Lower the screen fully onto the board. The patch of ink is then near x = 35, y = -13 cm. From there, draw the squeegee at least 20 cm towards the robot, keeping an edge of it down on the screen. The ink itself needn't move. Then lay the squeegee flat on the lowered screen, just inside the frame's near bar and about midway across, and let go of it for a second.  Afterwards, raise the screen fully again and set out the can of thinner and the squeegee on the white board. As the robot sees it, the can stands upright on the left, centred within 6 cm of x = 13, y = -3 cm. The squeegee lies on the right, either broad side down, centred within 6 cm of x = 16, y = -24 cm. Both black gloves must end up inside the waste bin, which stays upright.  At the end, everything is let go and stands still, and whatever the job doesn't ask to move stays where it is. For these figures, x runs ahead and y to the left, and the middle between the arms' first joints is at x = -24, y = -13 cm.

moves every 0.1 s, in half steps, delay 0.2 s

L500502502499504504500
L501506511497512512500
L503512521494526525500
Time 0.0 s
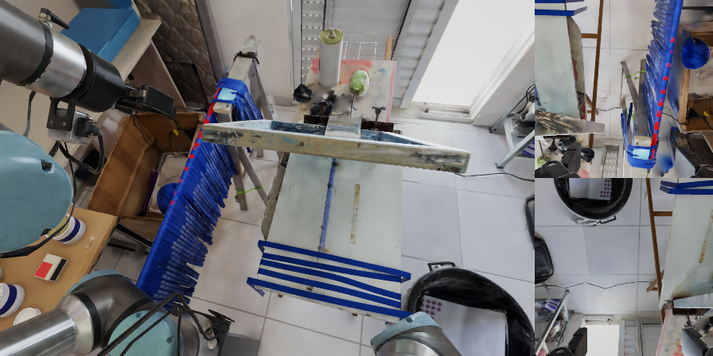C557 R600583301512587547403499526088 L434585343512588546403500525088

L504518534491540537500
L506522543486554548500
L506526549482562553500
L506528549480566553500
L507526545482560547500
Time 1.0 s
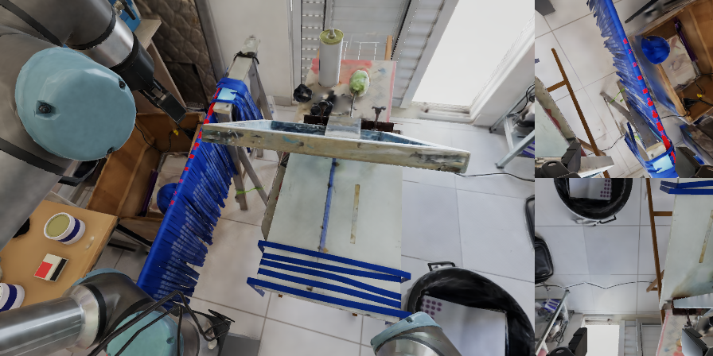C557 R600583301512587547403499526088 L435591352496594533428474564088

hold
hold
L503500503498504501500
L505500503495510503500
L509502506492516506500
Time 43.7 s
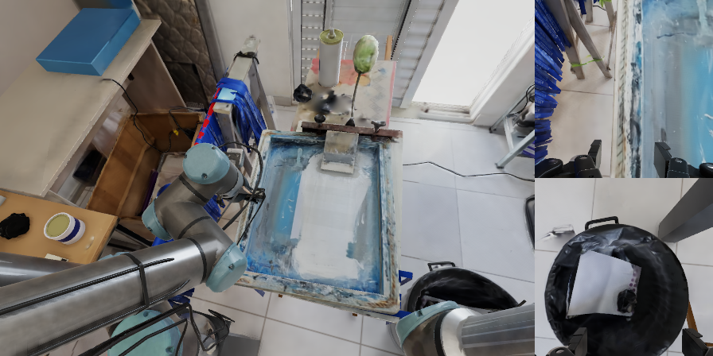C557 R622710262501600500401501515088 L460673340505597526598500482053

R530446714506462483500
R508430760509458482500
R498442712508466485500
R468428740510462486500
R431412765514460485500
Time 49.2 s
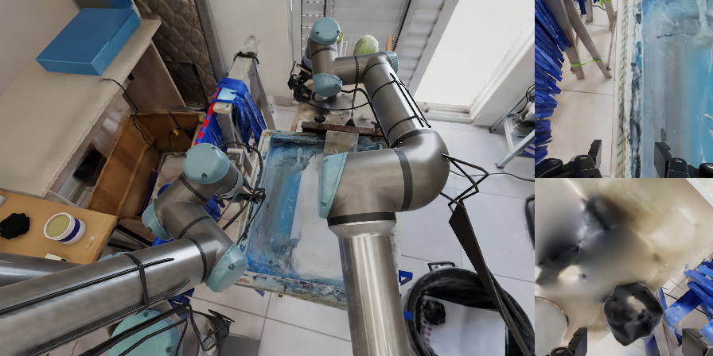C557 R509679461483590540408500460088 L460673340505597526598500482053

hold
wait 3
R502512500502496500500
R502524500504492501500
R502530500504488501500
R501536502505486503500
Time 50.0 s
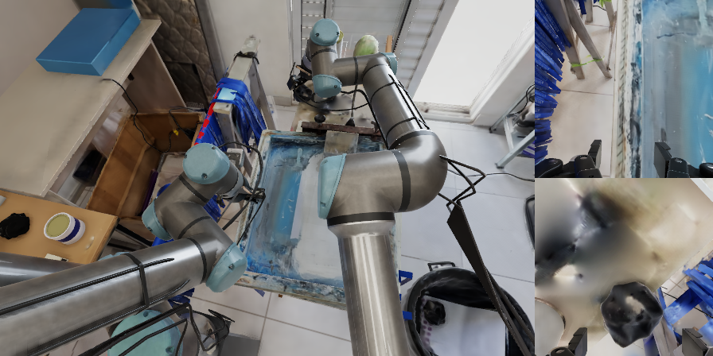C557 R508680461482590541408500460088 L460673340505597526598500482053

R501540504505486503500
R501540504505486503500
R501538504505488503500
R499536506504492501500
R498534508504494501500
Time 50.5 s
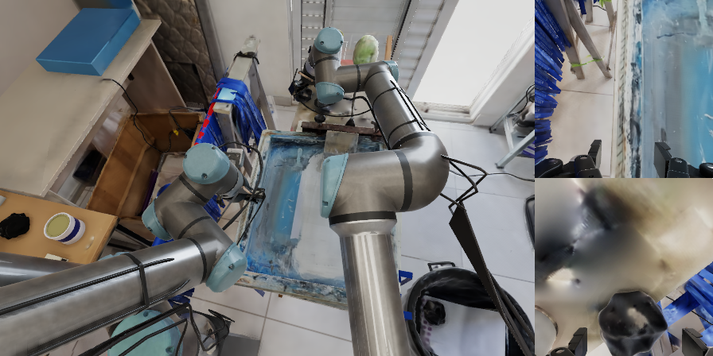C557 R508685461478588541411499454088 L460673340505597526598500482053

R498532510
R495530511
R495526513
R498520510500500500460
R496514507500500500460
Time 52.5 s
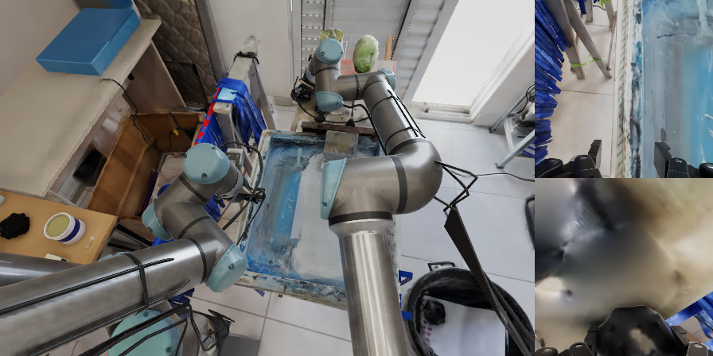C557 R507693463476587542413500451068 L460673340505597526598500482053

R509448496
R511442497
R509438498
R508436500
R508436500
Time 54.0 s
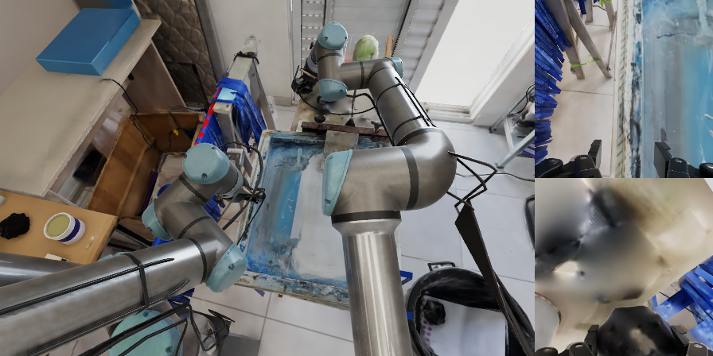C557 R508680461476587542413500451068 L460673340505597526598500482053

hold
hold
hold
hold
hold
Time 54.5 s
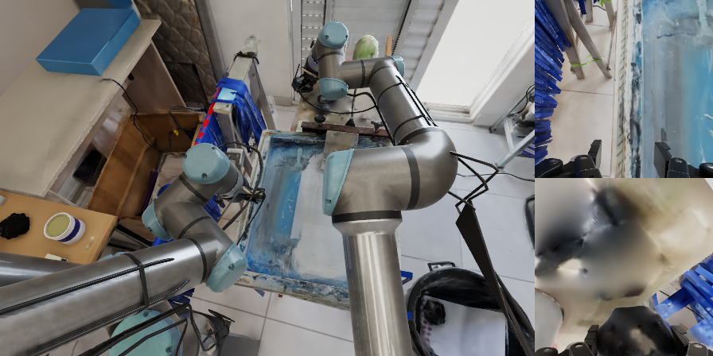C557 R509680461476587542413500451068 L460673340505597526598500482053

R500498498
R502484490
R507462481
R515436467500504500490
R521412450
R526390428502508500490
R530376405502510500490
R535366379502510500490
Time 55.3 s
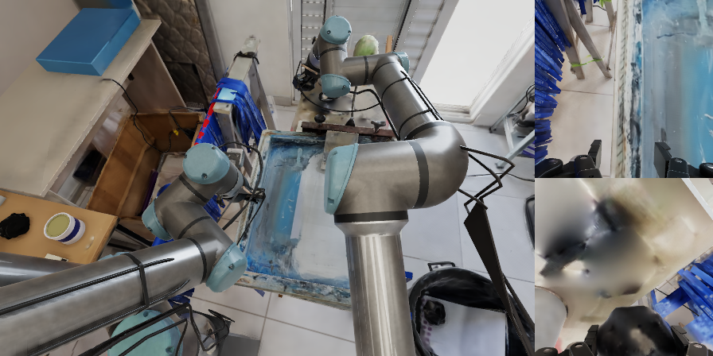C557 R510673457476587542412500452068 L460673340505597526598500482053

R537362355502510500490
R537364330502510500490
R536372311504512501490
R534384294504512501490
R532400285504512501490
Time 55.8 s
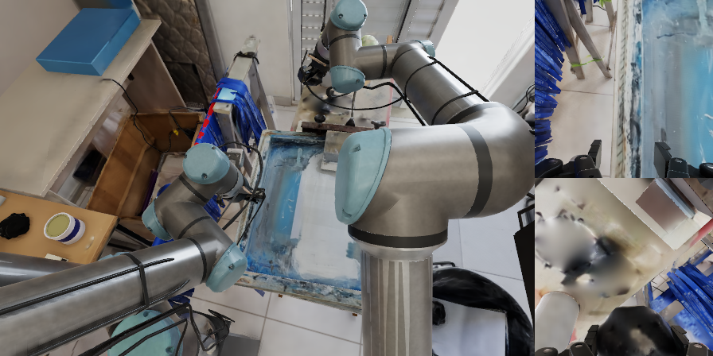C557 R515653439478587544410500456068 L460673340505597526598500482053

R528418282502510500490
R525436288502510500490
R522452299502508500490
R519466321501508502490
R513478353501506502490
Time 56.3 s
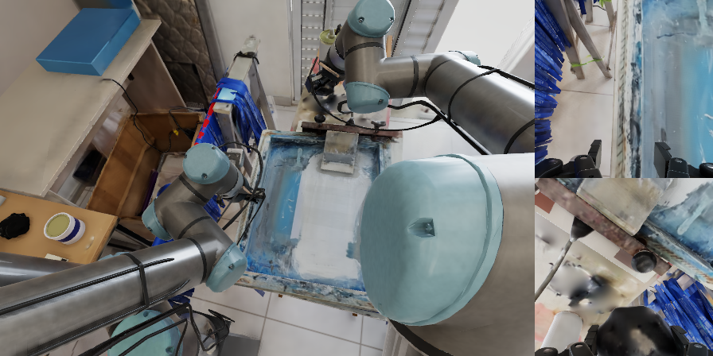C557 R519638408480586547408500461068 L460673340505597526598500482053

R509488391
R506494429
R504498460
R501500480
R501500490
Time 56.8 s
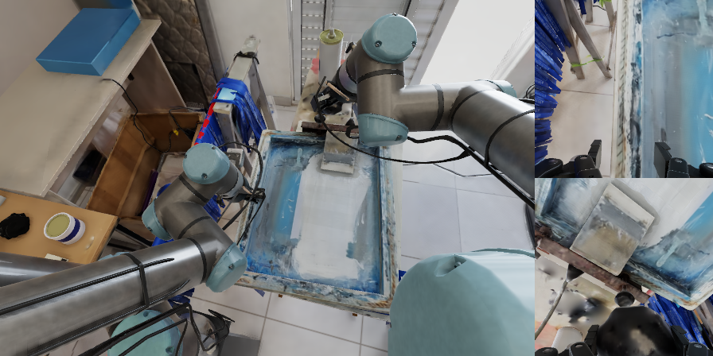C557 R521635387481585548407500464068 L460673340505597526598500482053

hold
hold
hold
R501500504
R501500504
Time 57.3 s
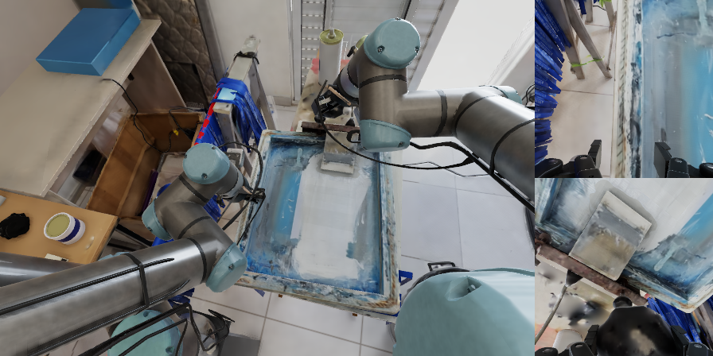C557 R522635385481585548407499464068 L460673340505597526598500482053

R499500504
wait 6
R513506499500502498490
R549524496497504495490
R604552489496506491490
R673586478493508486490
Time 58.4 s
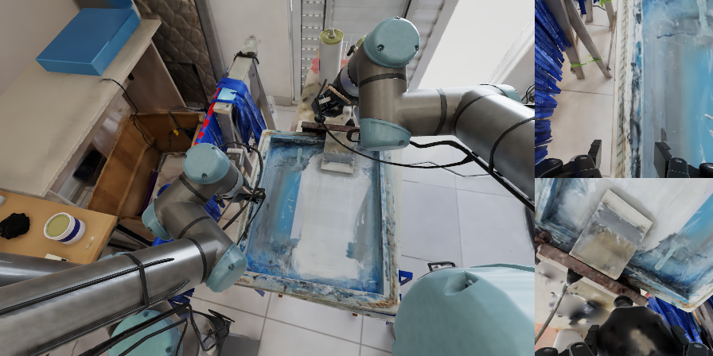C557 R522635385481585548407500464068 L460673340505597526598500482053

R740620458488512481490
R704602459490510483490
R744622432486512480490
R682592443489508485490
R728618407486510484490
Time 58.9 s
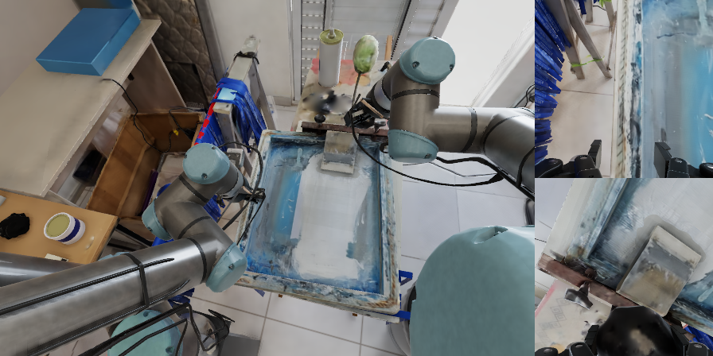C557 R546647382489588546405505468068 L460673340505597526598500482053

R674590422489508487490
R723620377483510485490
R670592399486508488490
R712620347479512486490
R659592377484508490490
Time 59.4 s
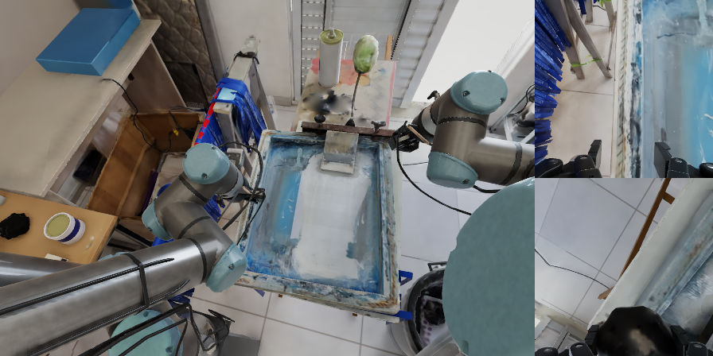C557 R577663370499592540405511472068 L460673340505597526598500482053

R692618320478510488490
R644590357484508492490
R665612298477510492490
R621584341483508496490
R631602286476510496490
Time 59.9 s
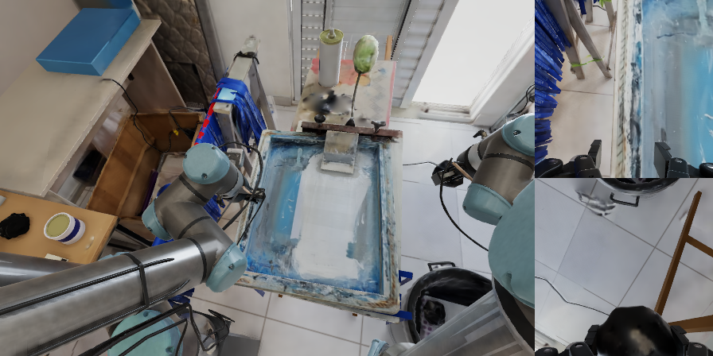C557 R604679348506595530404514476068 L460673340505597526598500482053

R594578332482508498490
R594592283477508500490
R579600246474508504490
R558580288479508503490
R539582266478508507490
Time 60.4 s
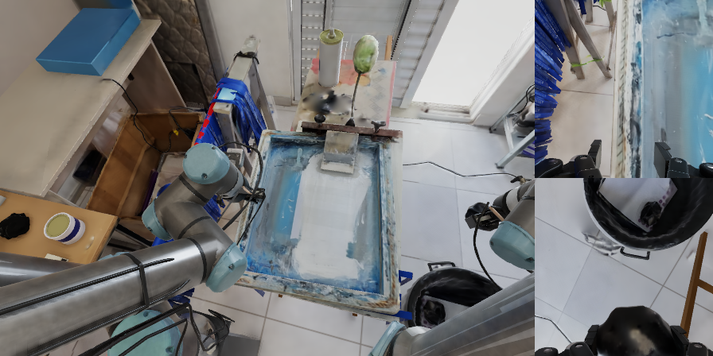C557 R622693320509598520403513479067 L460673340505597526598500482053

R515576262477508509490
R493572259479508511490
R474564269480508514490
R458552298484506514490
R454538340486506513490
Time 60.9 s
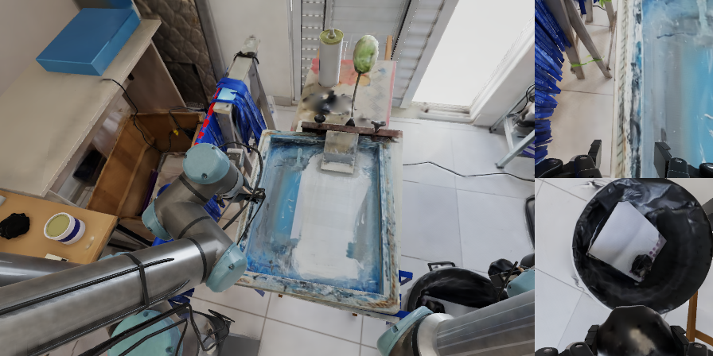C557 R628706284506600507402507481067 L460673340505597526598500482053

R461526385491504510490
R473514429494502507490
R484508459
R491504479
R496502491
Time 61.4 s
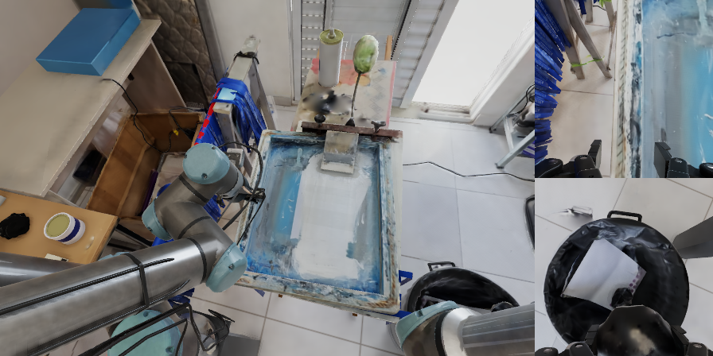C557 R623711261500600500401500484067 L460673340505597526598500482053

R497500495
hold
hold
hold
hold
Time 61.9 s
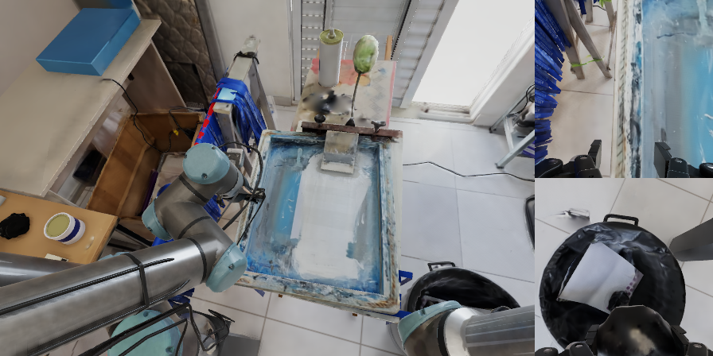C557 R622712259499600500401499484067 L460673340505597526598500482053

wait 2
R506502501
R514510503
R529522507
R545538511499500498490
R562558518
R575578523499500496490
R584602527
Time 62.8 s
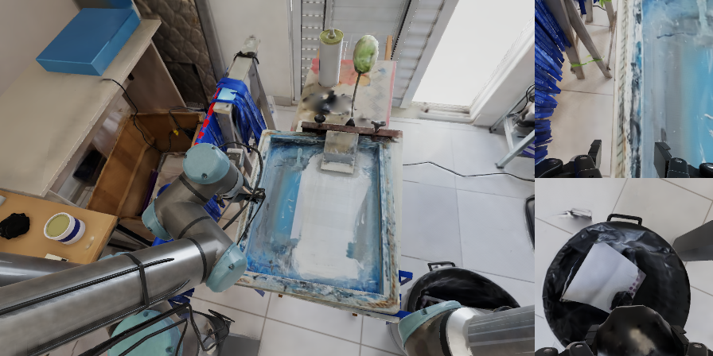C557 R625714260500600500401500484067 L460673340505597526598500482053

R589628531498500493490
R587652532498500493490
R580678533498500493490
R568702532498500493490
R551722527498500493490
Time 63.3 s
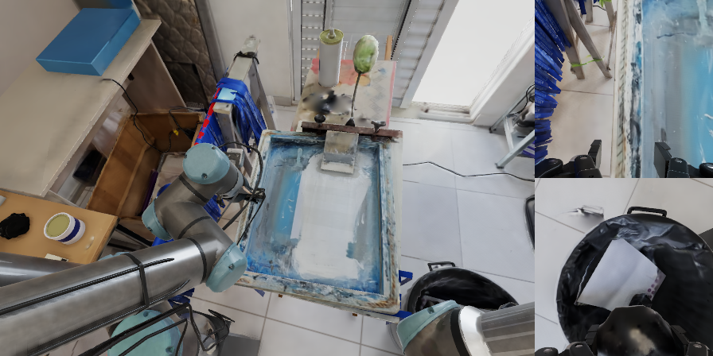C557 R638729264503600499401503484067 L460673340505597526598500482053

R529738524498500493490
R504748517498500493490
R479754509498500493490
R454754503498500493490
R431746495498500493490
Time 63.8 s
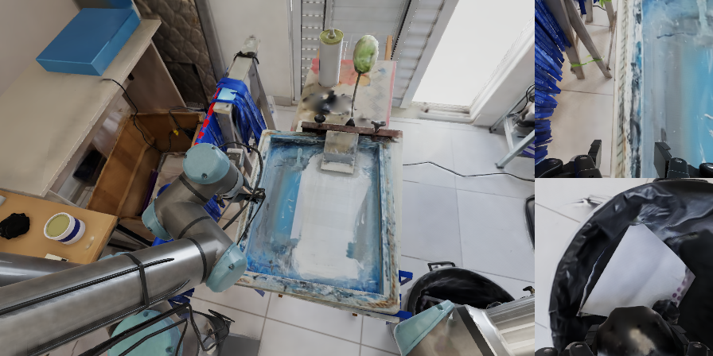C557 R646762268507600498402507484067 L460673340505597526598500482053

R413734486498500493490
R398716480500500494490
R391694474
R391668472499500496490
R397640474
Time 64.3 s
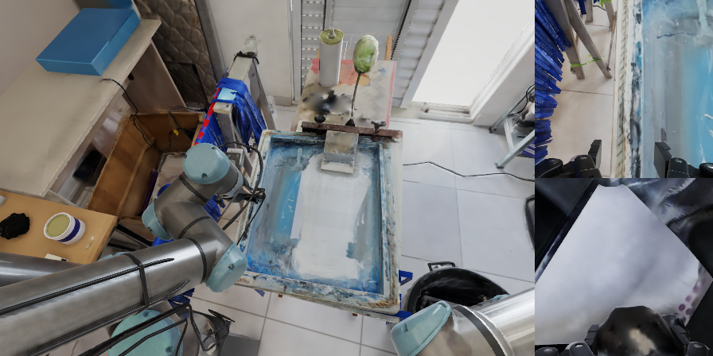C557 R637797267511599497402510484067 L460673340505597526598500482053

R411610477
R430578482
R450552487
R469530492
R481516495
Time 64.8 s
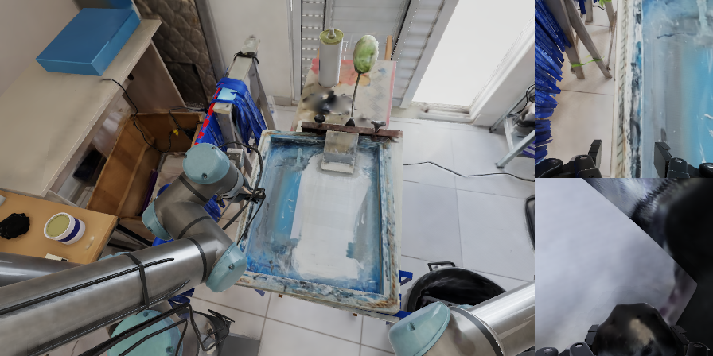C557 R624817264513599497402512484067 L460673340505597526598500482053

R486510497
R490506498
R492504498
R494502499
hold
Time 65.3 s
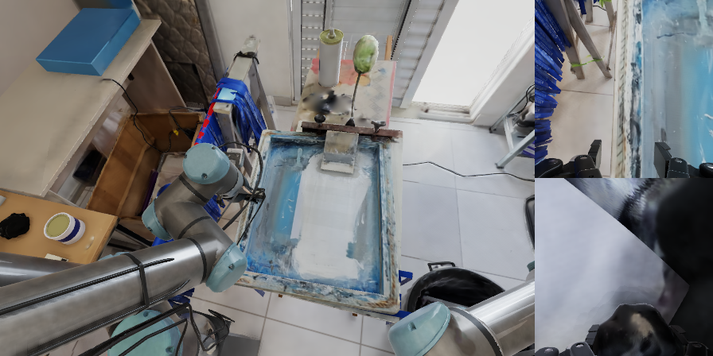C557 R621820263513599497402512484066 L460673340505597526598500482053

hold
hold
R502500500500500498522
R502500500500500498522
R502500500500500498522
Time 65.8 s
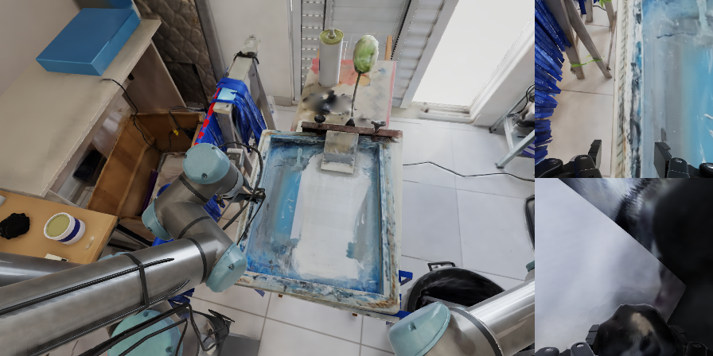C557 R620820263512599496402512484066 L460673340505597526598500482053

R502500500500500498522
R502500500500500498521
R504498501500500500506
hold
hold
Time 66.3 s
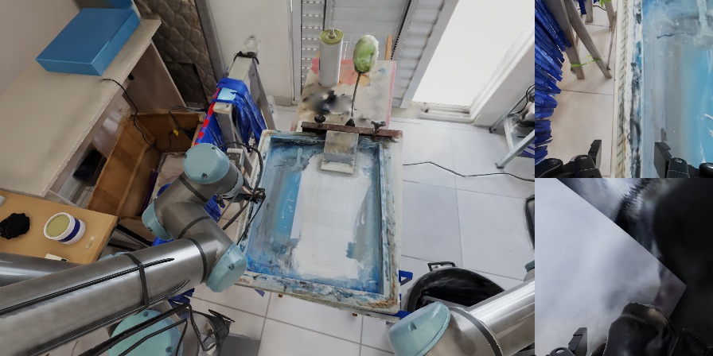C557 R620820263513599497402513484088 L460673340505597526598500482053

hold
hold
hold
hold
hold
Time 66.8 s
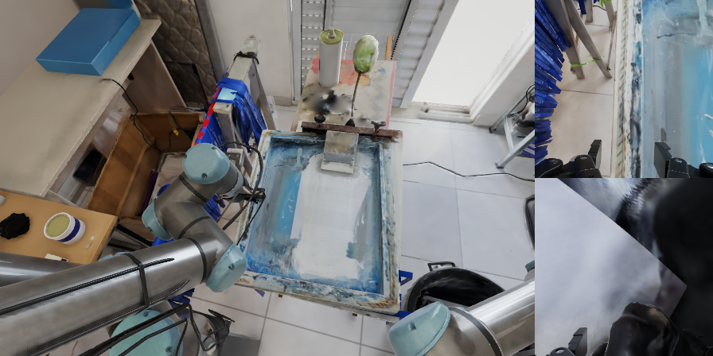C557 R620820263513599497402512484088 L460673340505597526598500482053

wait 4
R504496501
R516484504
R532464510
R554438516
R571410520501500502500
R587380524
R597350525500500506500
R599324525500500506500
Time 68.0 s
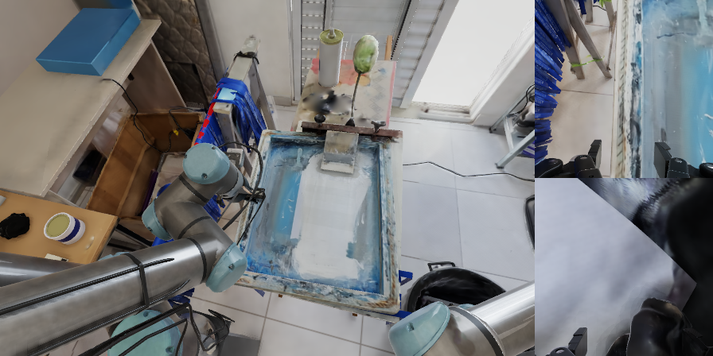C557 R626813264513599497402512484088 L460673340505597526598500482053

R594300520500500506500
R583280515502500507500
R566264508502500507500
R546254499502500509500
R521250491502500509500
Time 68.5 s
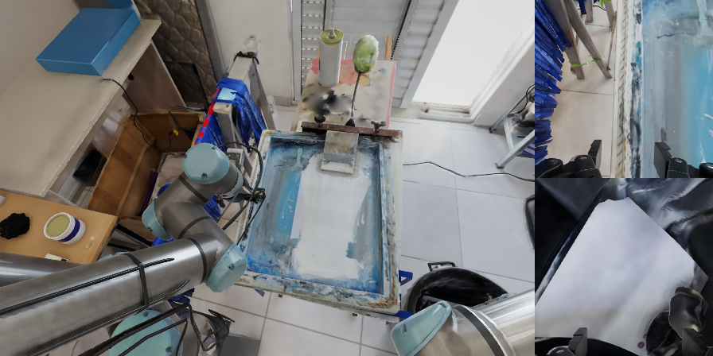C557 R641787268510599497402509484088 L460673340505597526598500482053

R496254484502500509500
R470262478502500509500
R449276473502500507500
R431294470502500507500
R417316469502500507500
